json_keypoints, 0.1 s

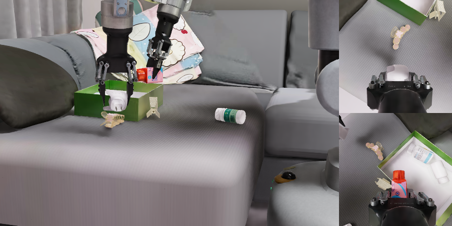R 553 -56 125, 22 25 -94, 71 -70 -2, 37. L 545 248 92, 11 -14 -98, -85 -52 -2, 56. Camera 105 1296 297, 27 -94 -20, -96 -28 0
{"right": {"points": [527.0, -86.0, 238.0, 532.7, -36.3, 125.3, 573.7, -76.4, 124.3]}, "left": {"points": [532.3, 264.9, 210.3, 512.6, 228.0, 91.5, 577.9, 267.8, 92.9]}}

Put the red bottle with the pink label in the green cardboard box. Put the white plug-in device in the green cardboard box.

{"right": {"points": [555.5, -94.9, 234.7, 581.5, -62.5, 121.7, 593.5, -78.5, 121.6]}, "left": {"points": [532.2, 265.1, 210.2, 529.9, 238.9, 91.8, 560.0, 257.4, 92.4]}}
